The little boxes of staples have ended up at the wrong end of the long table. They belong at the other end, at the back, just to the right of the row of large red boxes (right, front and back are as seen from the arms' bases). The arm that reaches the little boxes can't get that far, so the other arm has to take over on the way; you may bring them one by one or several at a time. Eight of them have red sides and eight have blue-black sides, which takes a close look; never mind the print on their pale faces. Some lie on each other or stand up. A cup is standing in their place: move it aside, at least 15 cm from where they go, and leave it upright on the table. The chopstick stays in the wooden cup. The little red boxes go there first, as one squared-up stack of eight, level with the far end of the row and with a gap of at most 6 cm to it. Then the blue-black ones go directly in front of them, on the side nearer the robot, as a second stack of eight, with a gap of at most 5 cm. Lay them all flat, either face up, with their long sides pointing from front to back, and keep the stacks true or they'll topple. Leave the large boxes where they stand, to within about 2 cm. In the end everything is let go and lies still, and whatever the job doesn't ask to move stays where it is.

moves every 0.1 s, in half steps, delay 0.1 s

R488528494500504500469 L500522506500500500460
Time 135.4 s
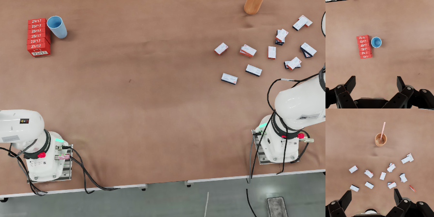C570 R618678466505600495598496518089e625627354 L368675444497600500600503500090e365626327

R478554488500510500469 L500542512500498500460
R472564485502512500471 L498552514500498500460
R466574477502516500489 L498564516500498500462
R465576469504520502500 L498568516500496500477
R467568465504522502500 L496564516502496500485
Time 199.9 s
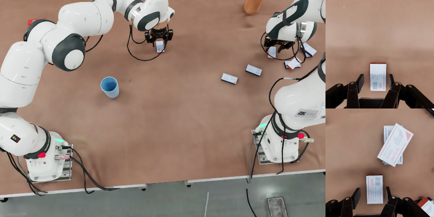C570 R639791436500600500599500485058e631633368 L492791444500600500599500513059e411677369

L498498496
L498498496
L498498496
L498498496
L498498496
R502508498 L502508494
R504518496 L506516492
R502524496 L506522494
R502530496 L508526496
R502528496 L510522500
R502526498 L510520502
R502522500 L512516504
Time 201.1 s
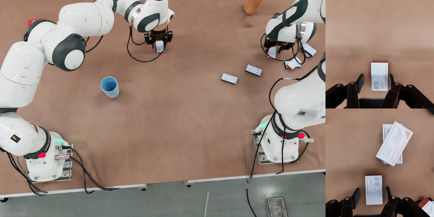C570 R640792435500600501599500484058e631633368 L491792443499600499599501512059e411677369

R502518500 L512512504
R502516502 L514512506
R502516502 L514512506
R502514502 L512512506
R502512502 L510508506
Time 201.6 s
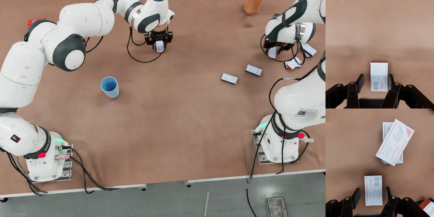C570 R640794435500600500599500484058e631634369 L492794443499600499599501513059e411677369

R502506504 L506504506
R500502506500502500460 L504500506500500500460
R500498508500502500460 L504498506500500500460
R496474506500502500460 L498476506500500500460
R490454504500500500462 L492456504500500502460
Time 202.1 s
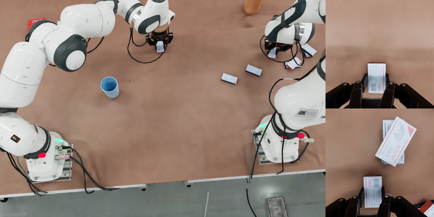C570 R640795435500600500599500485036e631634370 L493794443500600500599500513038e411678369

R456424501498498500466 L458428509498500502466
R420396498498496500466 L422404512498500502466
R390382494498494500466 L388392514498502502466
R374378491 L364392509
R382398486500496498490 L360412495494506502490
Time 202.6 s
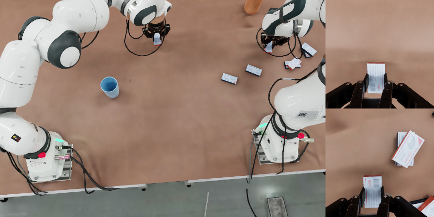C570 R632786438499600500599501487035e628631364 L489785449501600502599499515035e409673369

R398422484500496496490 L370432483492506502490
R420444484 L391452474492506500490
R424460484498498496490 L401466472490506500490
R422468488 L405472474492506498490
R424470492498498496490 L412476478492504496490
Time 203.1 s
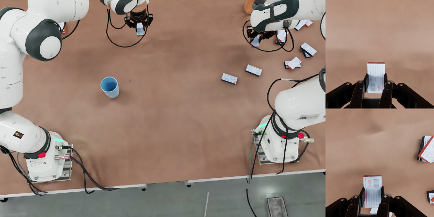C570 R610773438498600501600502492035e623627353 L467772455498600503599502514035e397659367

R420472494 L406480482492504494490
R416476494498498494490 L404482484494504494490
R420480494 L408484484494504494490
R418486496498498494490 L408486484494504494490
R416492498498498494490 L406488484494504494490
